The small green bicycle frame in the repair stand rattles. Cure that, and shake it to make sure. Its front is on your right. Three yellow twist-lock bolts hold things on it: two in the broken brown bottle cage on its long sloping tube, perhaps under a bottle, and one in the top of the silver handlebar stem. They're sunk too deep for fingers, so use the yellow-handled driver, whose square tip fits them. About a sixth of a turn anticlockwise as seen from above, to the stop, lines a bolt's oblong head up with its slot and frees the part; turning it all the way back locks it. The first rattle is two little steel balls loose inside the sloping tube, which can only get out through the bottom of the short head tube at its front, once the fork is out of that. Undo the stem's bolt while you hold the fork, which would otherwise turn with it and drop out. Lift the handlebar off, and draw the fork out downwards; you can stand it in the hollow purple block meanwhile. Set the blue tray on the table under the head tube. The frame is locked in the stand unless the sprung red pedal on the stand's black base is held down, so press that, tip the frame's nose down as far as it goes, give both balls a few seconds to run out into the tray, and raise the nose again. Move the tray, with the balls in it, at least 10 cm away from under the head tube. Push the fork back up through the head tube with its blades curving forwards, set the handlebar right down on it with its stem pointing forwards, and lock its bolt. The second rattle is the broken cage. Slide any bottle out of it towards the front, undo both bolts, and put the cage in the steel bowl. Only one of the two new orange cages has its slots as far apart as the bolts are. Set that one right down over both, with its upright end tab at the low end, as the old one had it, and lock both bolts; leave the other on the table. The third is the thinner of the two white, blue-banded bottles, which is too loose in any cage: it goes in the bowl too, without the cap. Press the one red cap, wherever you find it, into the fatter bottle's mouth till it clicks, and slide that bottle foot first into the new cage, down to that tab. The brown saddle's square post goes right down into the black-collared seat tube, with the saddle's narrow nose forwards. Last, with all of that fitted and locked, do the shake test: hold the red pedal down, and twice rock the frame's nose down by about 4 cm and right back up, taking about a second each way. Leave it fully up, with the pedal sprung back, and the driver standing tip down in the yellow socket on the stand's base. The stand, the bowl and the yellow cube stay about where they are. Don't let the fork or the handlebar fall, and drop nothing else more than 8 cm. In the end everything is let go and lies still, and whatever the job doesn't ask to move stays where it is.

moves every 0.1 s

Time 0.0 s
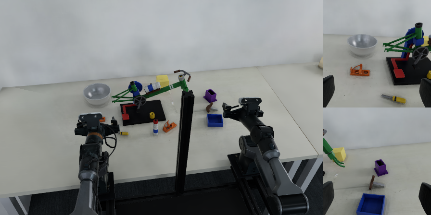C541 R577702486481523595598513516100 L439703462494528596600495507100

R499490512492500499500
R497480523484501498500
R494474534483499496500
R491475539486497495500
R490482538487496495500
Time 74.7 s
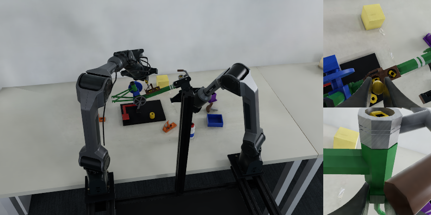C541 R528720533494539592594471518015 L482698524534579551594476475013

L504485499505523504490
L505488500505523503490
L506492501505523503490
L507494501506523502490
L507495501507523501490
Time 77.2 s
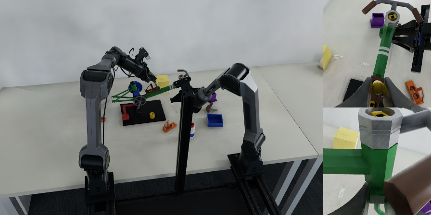C541 R528720533494539592594471518015 L492699526570567525538494408013

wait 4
L500500500
hold
L500501499
L500502499499500500490
L500503499
L500505499
L500506500498500500490
L500507500
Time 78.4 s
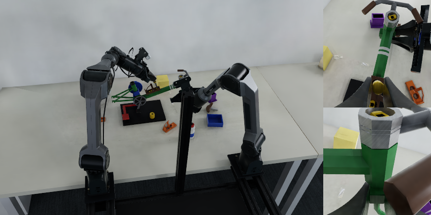C541 R528720533494539592594471518016 L492699526570567524538493408013

L501509500
L502509500497500501490
L502508500
L502506500
L500504500
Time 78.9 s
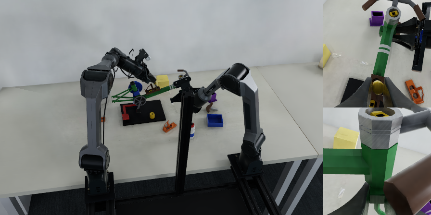C541 R528720533494539592594471518016 L492701526570567523538492408013

L500503500
L500503500
L500503500
L500503500
L500503500
L500502500
hold
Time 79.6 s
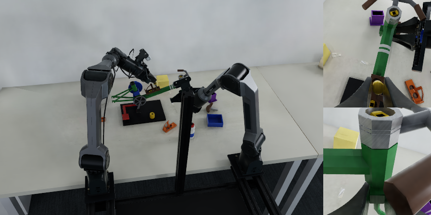C541 R528720533494539592594471518016 L492701526570568523538492408013

hold
hold
L500502500499492499490
L501502500498484499490
L501502499496479498490
L499500500494476498490
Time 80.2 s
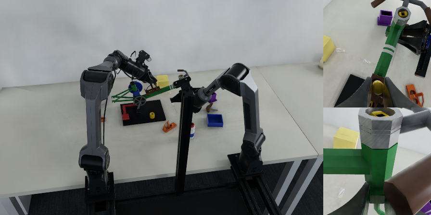C541 R528720533494539592594471518016 L493702526567568530549490413013

L499499501493475498490
L499499500493475498490
L499499500493476498490
L499499500494476498490
L499499500494475497490
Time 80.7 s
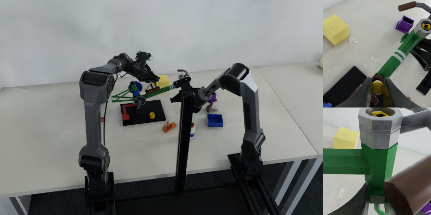C541 R528720533494539592594471518016 L492703527554571544577480439013

L499499500494475497490
L498499500493475497490
L498499500493476498490
L499499500494476498490
L499499500494476498490
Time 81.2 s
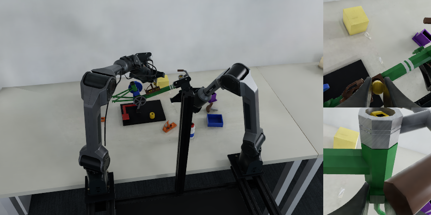C541 R528720533494539592594471518016 L492703527539575553592473471013

L499498500494476498490
L499498500494476498490
L499498499494476497490
L499499500493476497490
L499499500495484498490
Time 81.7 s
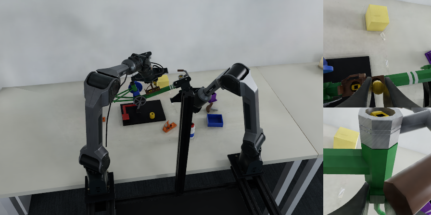C541 R528720533494539592594471518016 L491703527522580556596471503013

L499498500498491499490
L499498500501502499490
L498497500503510499490
L497490499504512499490
L495483499504511499490
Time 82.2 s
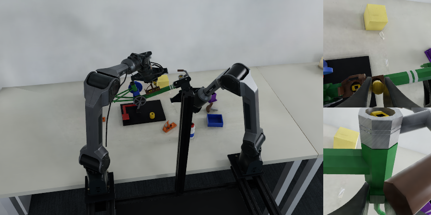C541 R528720533494539592594471518016 L491702527525579555596471497013

L499477500503512501490
L504474503503514502490
L512476506503518503490
L519481508503521503490
L522487508503523503490
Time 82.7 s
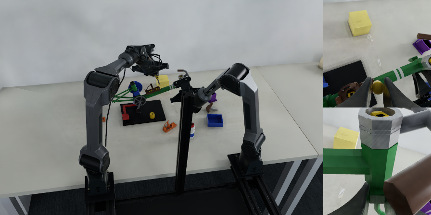C541 R528720533494539592594471518016 L495695529534579550594475475013

L523489507503523502490
L522488506504523501490
L522486505505524501490
L522485504507524500490
L522485503507523499490
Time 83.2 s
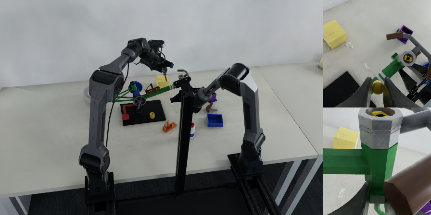C541 R528720533494539592594471518016 L504691531548578540581479445013

L521485502508523499490
L520485501508523498490
L520484500509523498490
L519483500510522497490
L519483499511522496490
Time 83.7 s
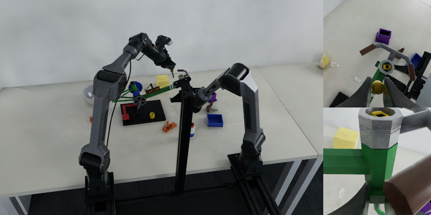C541 R528720533494539592594471518016 L512687532560574531559486421013

L518482498511522496490
L515487498509517496490
L512493498506511497490
L510496499505507497490
L509498500504506498490
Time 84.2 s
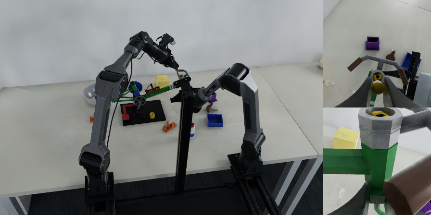C541 R528720533494539592594471518016 L517686531567570525543491410013

L510497500504506497490
L508496500503505497490
L506495499503503498490
L504493499502502498490
L504493499
